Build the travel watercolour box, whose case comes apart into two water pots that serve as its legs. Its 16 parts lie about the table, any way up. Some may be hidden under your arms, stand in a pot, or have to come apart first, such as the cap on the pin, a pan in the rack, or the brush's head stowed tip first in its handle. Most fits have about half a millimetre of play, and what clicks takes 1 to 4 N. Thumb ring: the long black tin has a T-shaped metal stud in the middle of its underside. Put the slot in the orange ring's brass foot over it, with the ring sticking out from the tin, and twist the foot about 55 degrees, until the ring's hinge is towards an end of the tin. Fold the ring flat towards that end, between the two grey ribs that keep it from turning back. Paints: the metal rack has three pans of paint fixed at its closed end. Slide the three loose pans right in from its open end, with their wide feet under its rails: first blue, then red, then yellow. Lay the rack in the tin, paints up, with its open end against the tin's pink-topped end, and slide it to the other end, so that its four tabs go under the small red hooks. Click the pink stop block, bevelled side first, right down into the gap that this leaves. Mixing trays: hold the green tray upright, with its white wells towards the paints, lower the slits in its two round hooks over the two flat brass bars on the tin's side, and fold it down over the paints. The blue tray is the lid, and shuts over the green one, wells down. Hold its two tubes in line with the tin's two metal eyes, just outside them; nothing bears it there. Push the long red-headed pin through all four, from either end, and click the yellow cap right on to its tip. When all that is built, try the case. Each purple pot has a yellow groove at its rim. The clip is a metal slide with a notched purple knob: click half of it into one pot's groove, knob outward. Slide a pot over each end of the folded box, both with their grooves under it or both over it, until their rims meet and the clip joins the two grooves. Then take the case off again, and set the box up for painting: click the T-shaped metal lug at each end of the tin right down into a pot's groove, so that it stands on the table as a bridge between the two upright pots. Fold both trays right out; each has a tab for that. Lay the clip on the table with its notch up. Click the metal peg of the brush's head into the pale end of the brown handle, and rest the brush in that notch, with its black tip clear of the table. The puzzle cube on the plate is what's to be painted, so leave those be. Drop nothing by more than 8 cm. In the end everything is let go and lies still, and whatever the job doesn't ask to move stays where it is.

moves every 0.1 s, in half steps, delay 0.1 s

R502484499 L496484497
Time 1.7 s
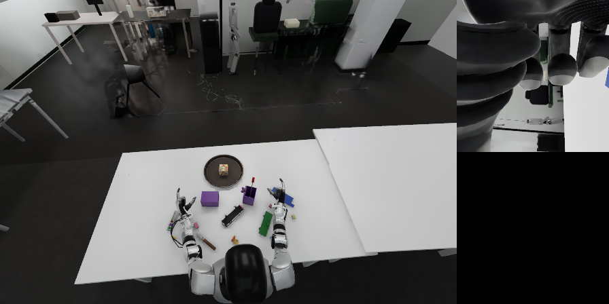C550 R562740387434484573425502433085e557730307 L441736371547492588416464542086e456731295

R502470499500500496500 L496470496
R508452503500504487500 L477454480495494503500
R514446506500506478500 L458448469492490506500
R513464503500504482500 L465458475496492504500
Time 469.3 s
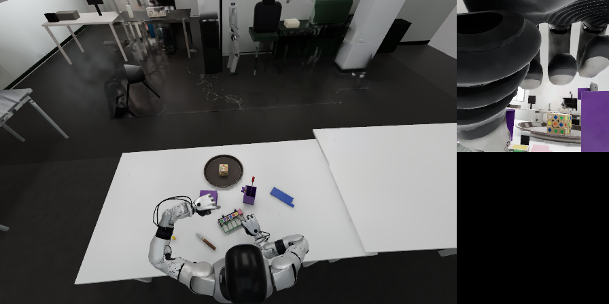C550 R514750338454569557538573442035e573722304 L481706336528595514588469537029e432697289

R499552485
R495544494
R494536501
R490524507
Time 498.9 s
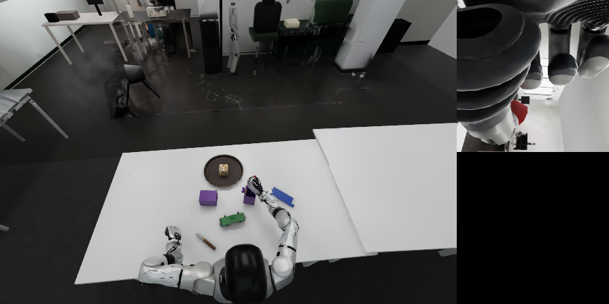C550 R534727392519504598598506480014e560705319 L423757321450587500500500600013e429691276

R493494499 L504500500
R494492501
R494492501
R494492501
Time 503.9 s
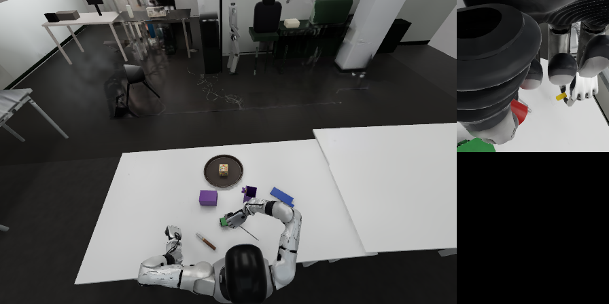C550 R498735334454578542557490581014e555678319 L424756321450587500501500600013e429690275

R477540458483484493490
R480536463486486494490
R481532467487486495490
R485526474487490497490
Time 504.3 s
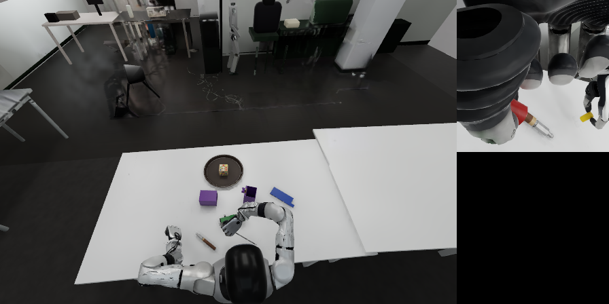C550 R494742327454584530548495588014e549683321 L424756321450587500501500600013e429690275

R488520481490492498490
R492518484493494499490
R496518487495496498490
R496518487495498498490
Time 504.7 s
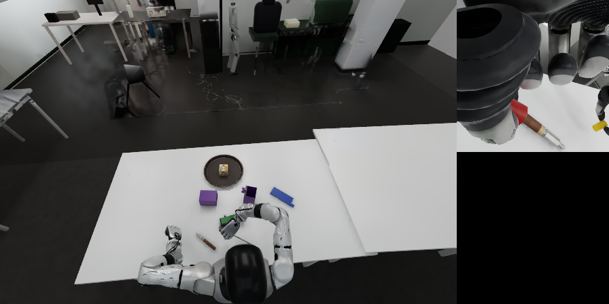C550 R492746324454585525544497590014e546686322 L424756321450587500501500600013e429690275

R496518488496498500490
R496518488496498500490
R497520490495498498490
R497514490
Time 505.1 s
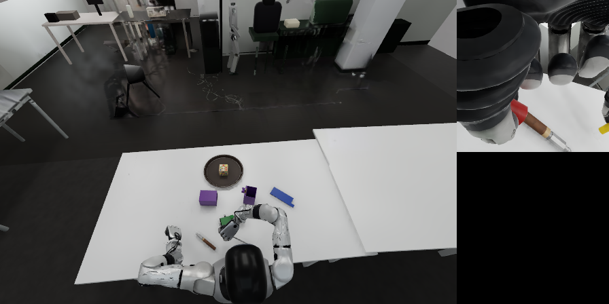C550 R491748323454586523542498591014e544688322 L424756321450587500501500600013e429690275

R501508493
R501506493
R501506493
R501504493
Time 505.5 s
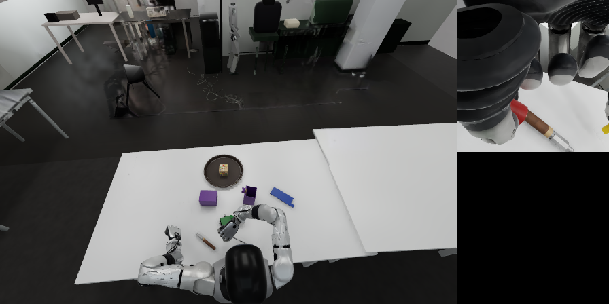C550 R491749323455586523542498591014e544689322 L424756321450587500501500600013e429690275

R503504492
R501502493
R499502494
hold
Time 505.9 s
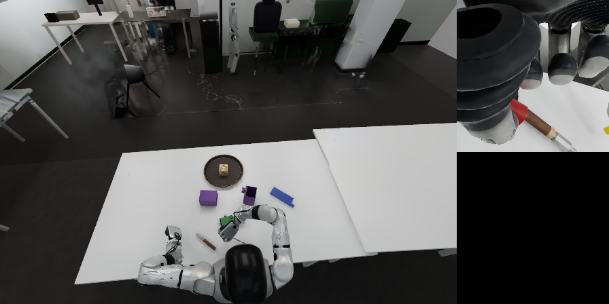C550 R491750322455587522542499591014e544690323 L424756321450587500501500600013e429690275

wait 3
R500518500502500499490
R500534500504500498490
R501546506508502498490
R503544510510504497490
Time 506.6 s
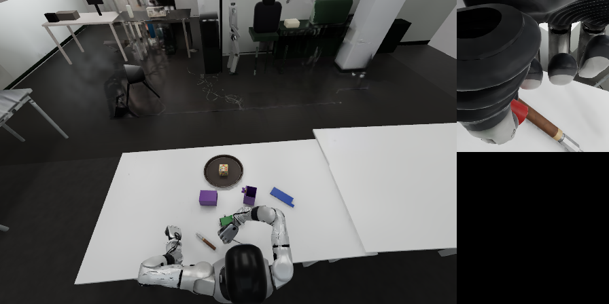C550 R491753321455587521542500591014e543692323 L424756321450587500501500600013e429690275

R503536510508502498490
R502528508505502497490
R502524508
R502522508
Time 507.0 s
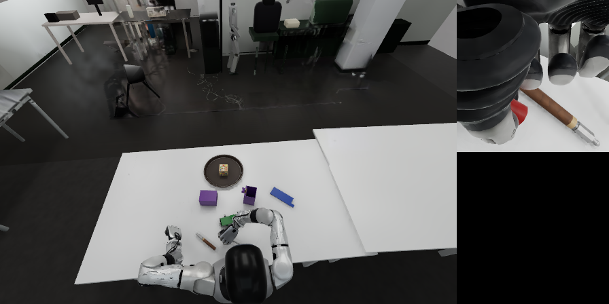C550 R491759321456587523543497590014e542697323 L424756321450587500501500600013e429690275

R504520507505500497490
R504518507
R503518505
R503518505
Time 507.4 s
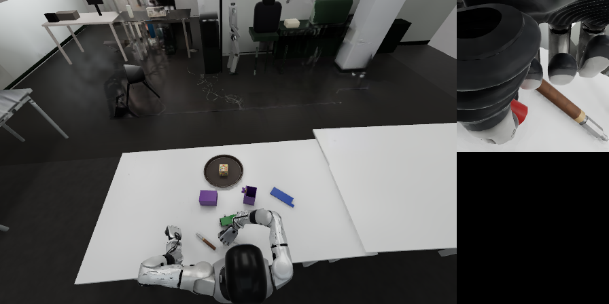C550 R491763322457587524543496590014e541699323 L424756321450587500501500600013e429690275

R503512505
R503506505
R502502504502500499516
R504502503502500499516
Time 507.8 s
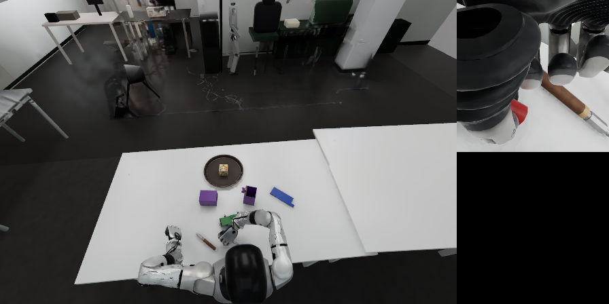C550 R491764322457587525543495590014e541700322 L424756321450587500501500600013e429690275

R504502503502500499510
R504502503
hold
hold
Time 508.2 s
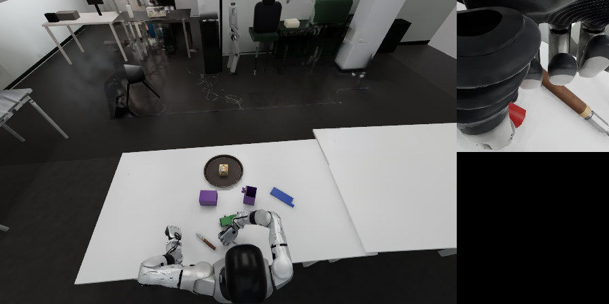C550 R491764322457587525543495590023e541700322 L424756321450587500501500600013e429690275

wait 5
R504484498
R508468494
R514460493499500503540
R513460491497502508540
R522466500497510517519
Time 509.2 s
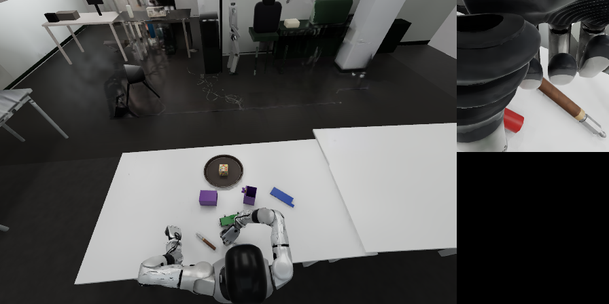C550 R494760323457586527544494590052e545696323 L424756321450587500501500600013e429690275

R529470508499516525505
R537476515502522530500
R542480513501524533500
R542482513498526532500 L521498503500508500490
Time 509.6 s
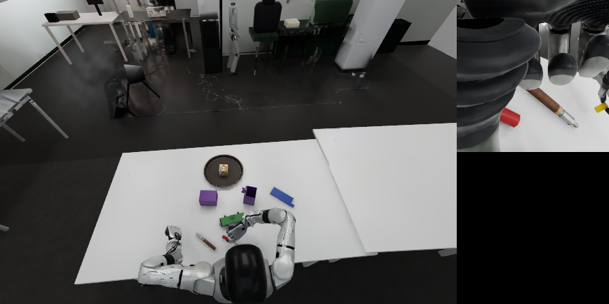C550 R501755326450580533556501583062e556695321 L424756321450587500501500600013e429690275

R541482511498526532500 L543498506499516503490
R535484512497526530500 L567496509499526503490
R533486513498526528500 L580494512501532502490
R522488509499520521500 L568492511501528502490
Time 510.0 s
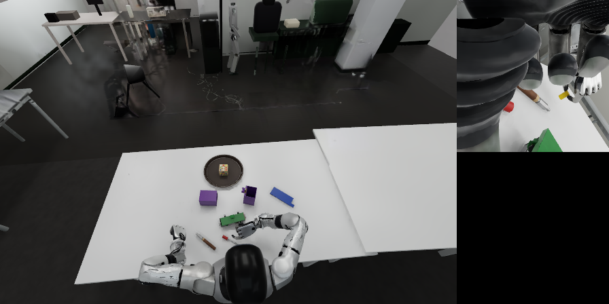C550 R510753329444571543569512571062e568698317 L431756322449586504511501599013e429691277

R521486512499520521500 L570492510500528500490
R522488513497522521500 L577492511500530500490
R522488513495524521500 L576492509500530500490
R521488516496524520500 L576490509503532501490
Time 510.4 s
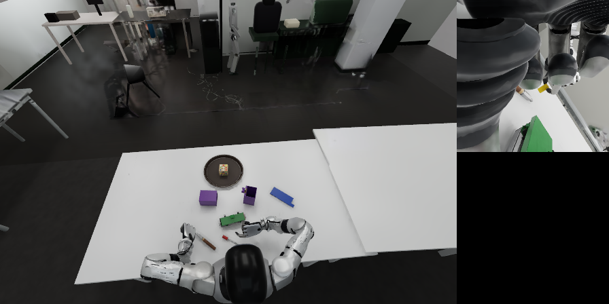C550 R515752331443565550576521561062e574700313 L444755323450586513528502596013e430693281

R524488517497526521500 L579490510503532501490
R523490515496524520500 L576492509500530500490
R524488517496526520500 L576490509500530500490
R525490519494526519500 L578490508500532500490
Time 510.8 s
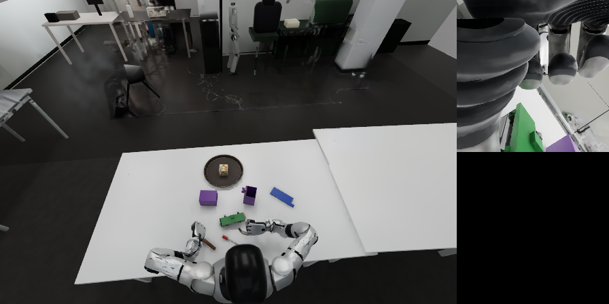C550 R520751334444560557582530549062e577703310 L456754325453585522545502589013e431696286

R524492517494526519500 L575492507500532500490
R525490519494526519500 L575492507500532500490
R528490520494528519500 L581490511500532500490
R525492519495526516500 L576488509502530499490
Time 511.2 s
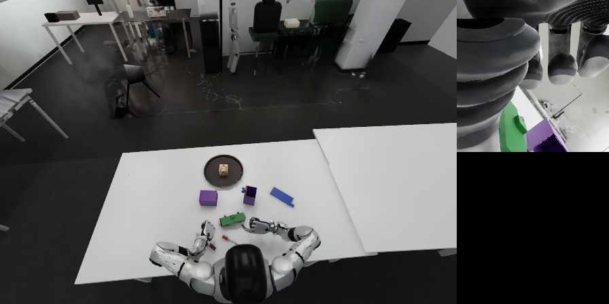C550 R525750337448557564585540534062e580705307 L469753327457585530561503579013e434698292

R525494519493528517500 L576488509502530499490e520514532
R527492518491530518500 L579490510503532501490
R526492516490526516500 L575490512503530501490
R526492516492526515500 L573492513503530501490
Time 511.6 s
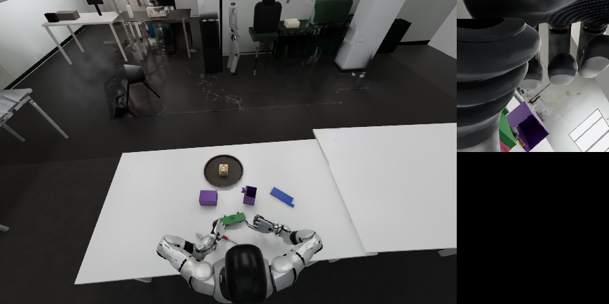C550 R530750340454556569586548518062e582707304 L483752328463585537575503566013e439701299

R526496516490528516500 L575494512500530500490
R525496514490528516500 L571496512498528501490
R526494516490528516500 L571496512500528500490
R529494517490528516500 L575498512500530500490e538506528
